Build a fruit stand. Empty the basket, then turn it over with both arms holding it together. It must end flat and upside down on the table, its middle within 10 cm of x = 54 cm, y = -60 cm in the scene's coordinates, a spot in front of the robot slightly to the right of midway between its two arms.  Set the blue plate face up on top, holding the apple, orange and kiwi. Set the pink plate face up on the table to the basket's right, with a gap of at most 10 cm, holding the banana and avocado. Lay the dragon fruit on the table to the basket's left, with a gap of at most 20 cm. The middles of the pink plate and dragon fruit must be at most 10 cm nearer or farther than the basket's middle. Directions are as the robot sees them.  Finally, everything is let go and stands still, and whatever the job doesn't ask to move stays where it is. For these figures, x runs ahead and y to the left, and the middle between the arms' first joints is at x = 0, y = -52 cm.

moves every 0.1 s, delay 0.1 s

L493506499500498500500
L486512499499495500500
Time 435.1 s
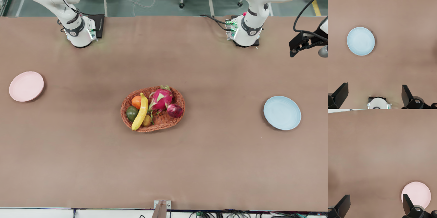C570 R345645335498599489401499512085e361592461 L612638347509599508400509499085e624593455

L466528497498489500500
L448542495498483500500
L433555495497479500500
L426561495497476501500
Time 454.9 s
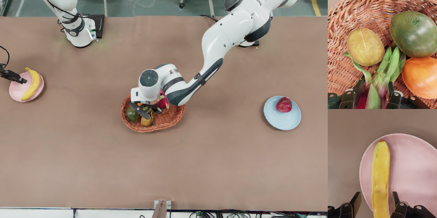C570 R295741384558581489423558525054e332605438 L478747342497600501424496564042e579649404

R506445513504500501500 L505413506
R508474516505500501500 L522417503
R509493518506500500500 L537427501503502499490
R509500519506500500500 L561458495504502500490
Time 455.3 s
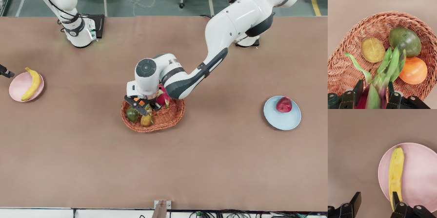C570 R295727382557581487422558524054e337600445 L480726338497600499423499564042e582642405

R508499518506500500500 L580487491505503500490
R505497514504500501500 L594508490505503500490
R503494508 L598517491505503500490
R503492504 L597518495504503500490
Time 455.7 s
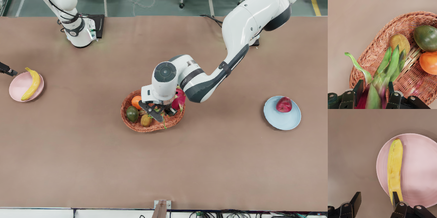C570 R296729387557582492422557527054e338599446 L502725327498600500423499564042e593634403

R502492501 L595514498504503500490
R502495500 L593511499503502501490
R502498500 L592509498503502501490
L593510496
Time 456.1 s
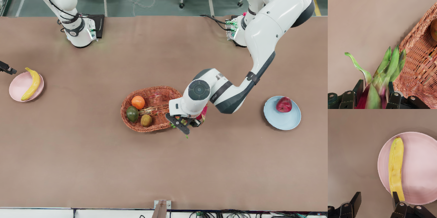C570 R297726387556582491422557527054e339598448 L528733318497600501423497564042e607629400

R500503500 L593511495
R499503499 L566505503
R498502499 L539498512
R497502499 L515492519
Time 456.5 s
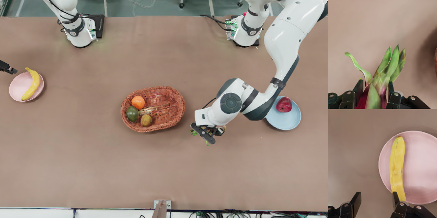C570 R297726387557582491422557527054e339598448 L550738311497600502423497564042e616627400

R497502499 L504488522
R497502499 L502487522
R498502498 L504488521
R498502498 L507490518
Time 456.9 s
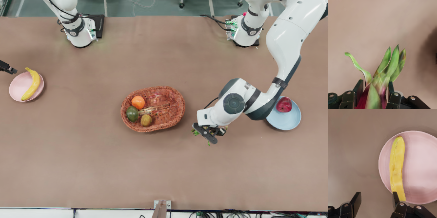C570 R297726387557582491422557527054e339598448 L549737313496600502424496564042e617625401

R498502498 L509493515
R498502498 L508497512
R498502499 L505501508
R498502499 L501503505
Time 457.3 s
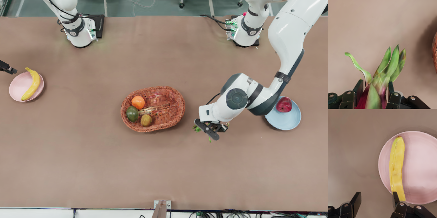C570 R297726387556582491422557527054e339598448 L551734316497600503424496565042e618622403

R498502499 L498503501
R499502499 L497502499
R499502499 L497501497
R499501499 L497501497
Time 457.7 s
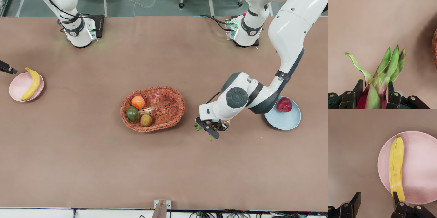C570 R297727387556582491422556527054e339598448 L552735317498600503424496565042e618621404

L497501497
R499500498 L497501497
L497501497
L497501497
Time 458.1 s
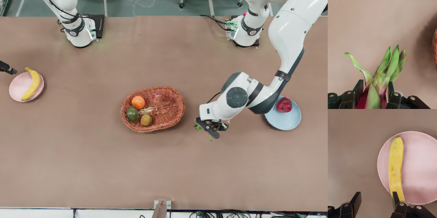C570 R296727387556582491422556527054e339598447 L552735317497600503424496565041e618621404

L497501497
L497501497
L497501497
L497501498
L498502499
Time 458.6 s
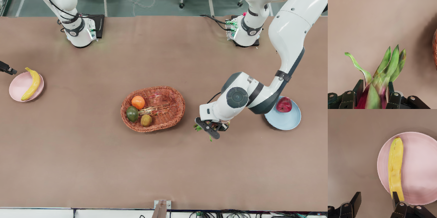C570 R296727387556582492422556527054e339599447 L552735316497600503424496565041e618621404

L498502500
L498501500
L499508500
L499515500
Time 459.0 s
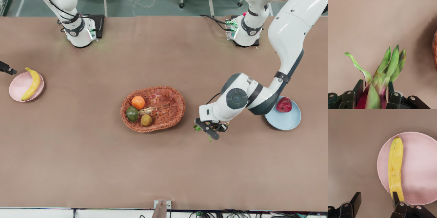C570 R296727387556582492422556527054e339599447 L551736316497600503424495565041e618623403

L500531500
L501546498
L503551497
L504551496498500498490
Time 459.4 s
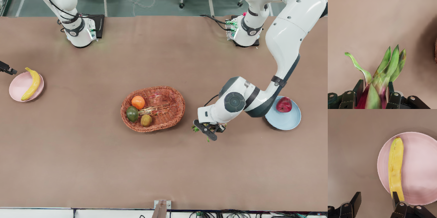C570 R296727387556582492422556527054e339599447 L550746317495600505424493565041e617626400

L505534495497501497490
L505517494496501497490
L506504493496501496490
L507502493496501496490
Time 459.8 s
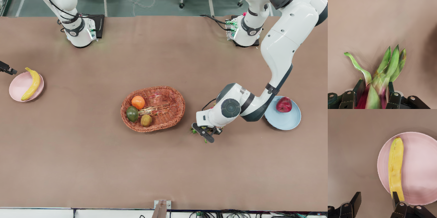C570 R296727387556582492422556527054e339599447 L549754317494600506424492565041e616631397

L507503494496500496490
L507503494496500497490
L506503495497500497529
L505503497498499498529
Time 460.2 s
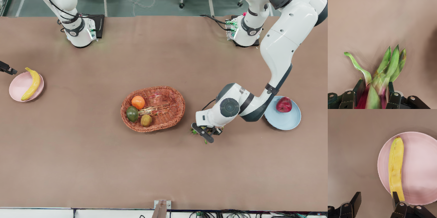C570 R297727387556582492422556527054e339599447 L550754316496600504425494566041e616631397

L505503499499499499529
L503502500499499499522
L500491502500499500511
L498481504
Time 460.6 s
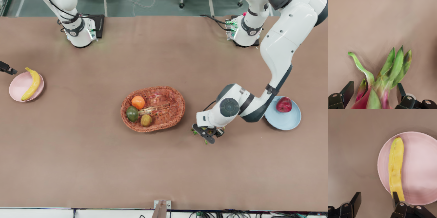C570 R297727387556582492422556527054e339599447 L551755315498600502424497565070e616630397

L498455504
L498430505
L483417514501494500515
L468414525502487501515
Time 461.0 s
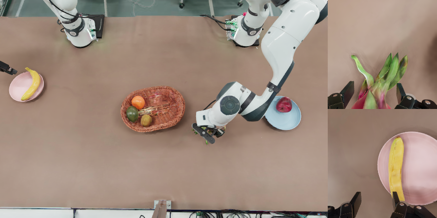C570 R297727387556582492422556527054e339599447 L549744313498600500424498565070e615627400

L444438539502480502515
L428464548502475503500
L417487553502473504500
L415499554503471504500
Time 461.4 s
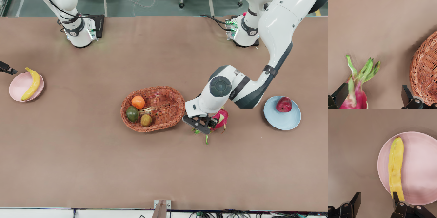C570 R296727387556582492422556527054e339599447 L530728322496600496411498546085e609621407

L418502550502470505500
L419501545502470506500
L418500541502470507500
L416500538502470507500
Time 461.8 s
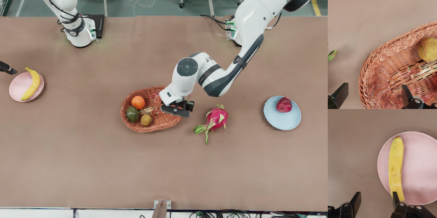C570 R296727387556582492422556527054e339599447 L507730335495600493402496520085e598621410

L414500536503470507500
L411501534503470507500
L410502533503470508500
L410503532503470508500
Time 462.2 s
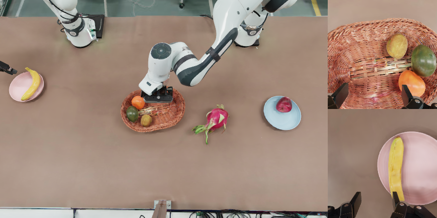C570 R296727387556582492422556527054e339599447 L482730348491599490401490489085e585625414

L437503521503479505500
L464502509504488503500
L487500499504494501500
L500497493504497501500
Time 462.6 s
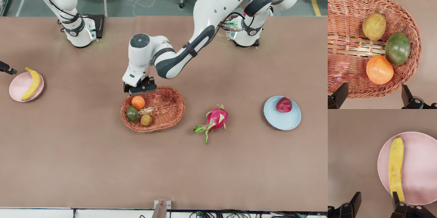C570 R297727387556582492422556527054e339599447 L462732356488598488406484470085e574633418

L503495495504498500500
L502495500504499500500
L499496504504499501500
L497498506503500501500
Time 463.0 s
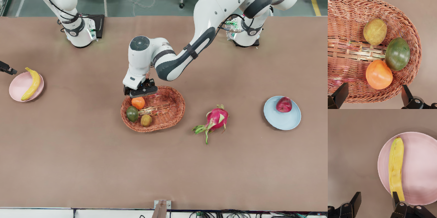C570 R297727387557582491422557527054e339599447 L463730353488599488407485467085e574634417

L498500505
L498501504
L499500503
hold
